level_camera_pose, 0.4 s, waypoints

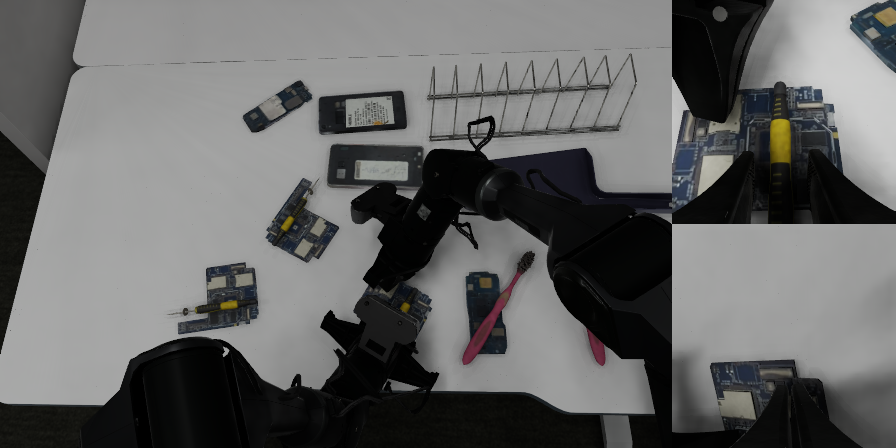R 5 842 296, -39 88 -28, 60 47 65, 2. L 16 840 232, 35 66 67, 85 8 -52, 28. Camera 858, -7 91 42, 100 8 0
R501710324461588472560547565002 L504710308535566567585508448028

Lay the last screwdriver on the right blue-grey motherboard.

R502713323464589472561545565002 L496701309536574557592482466028
